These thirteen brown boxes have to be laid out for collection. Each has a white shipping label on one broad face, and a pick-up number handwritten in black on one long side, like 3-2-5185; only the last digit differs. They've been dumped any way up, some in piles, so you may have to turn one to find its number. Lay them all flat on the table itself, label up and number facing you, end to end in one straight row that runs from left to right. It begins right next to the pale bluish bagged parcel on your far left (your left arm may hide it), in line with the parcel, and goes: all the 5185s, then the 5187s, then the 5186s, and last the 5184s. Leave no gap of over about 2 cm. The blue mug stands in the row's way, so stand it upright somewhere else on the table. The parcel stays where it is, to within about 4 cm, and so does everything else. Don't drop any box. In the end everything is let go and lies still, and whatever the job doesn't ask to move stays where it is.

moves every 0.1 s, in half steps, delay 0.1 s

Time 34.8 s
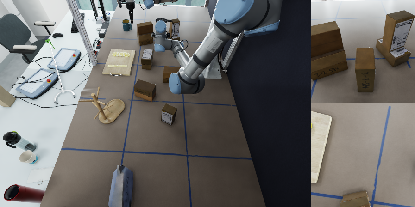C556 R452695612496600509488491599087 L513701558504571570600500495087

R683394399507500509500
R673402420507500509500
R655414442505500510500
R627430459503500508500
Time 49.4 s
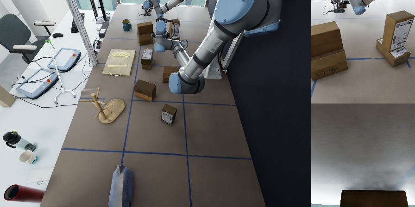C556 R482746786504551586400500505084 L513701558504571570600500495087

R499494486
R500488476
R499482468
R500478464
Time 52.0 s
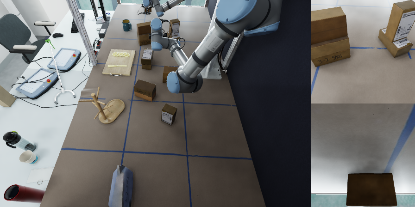C556 R481736775505551586400500505088 L506703551508579561600492497087

L405470391458480460500
L434472424471484471500
L461478454484490482500
L477486476491494491500
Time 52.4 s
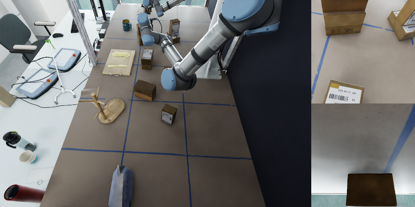C556 R481736775504551586400500505088 L493700537519587545596475508087

L489492489496498496500
L493494495
L496496498
L496496500
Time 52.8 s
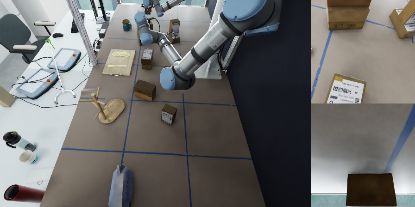C556 R481736775504551586400500505088 L492700536520588543596473510087

hold
hold
hold
hold
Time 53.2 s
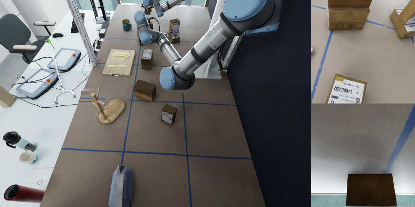C556 R481736775504551586400500505088 L492699536520588543596474510087

hold
L496508496498498498500
L478522484492494497500
L454546462479486494500
L425572435467476489500
L400594404452468485500
L382610369440460480500
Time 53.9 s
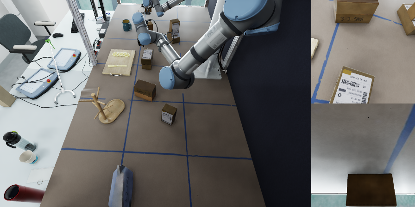C556 R481736775504551586400500505088 L487704532520590538595472516087

L373618334429452475500
L374616302423446472500
L405586339439458478500
L418574319435454474500
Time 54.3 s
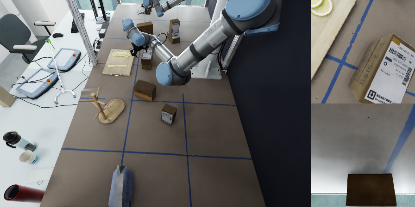C556 R481736775504551586400500505088 L470720511525596513585472545087

L430558304433452471500
L440546279426446465500
L454526263422442460500
L474506263423440457500
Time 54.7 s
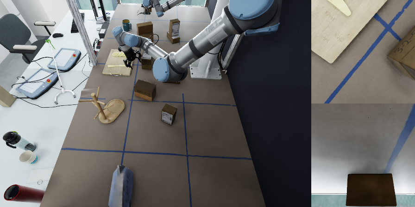C556 R481736775504551586400500505088 L462727487536593492570479568087

L492484278427442457500
L508468304436446460500
L518458335444452463500
L521456371455460470500
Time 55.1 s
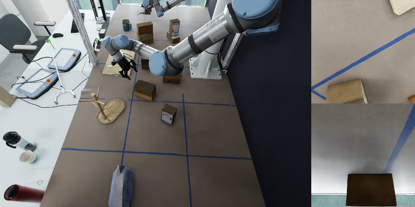C556 R481736775504551586400500505088 L461726461555580477549492587087

L519464408468470477500
L512474442480482486500
L507484467489490491500
L504490483493494495500
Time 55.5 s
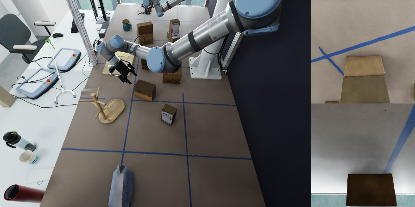C556 R481736775504551586400500505088 L463722451564572474539499592087

L501494492
L502496496
hold
hold
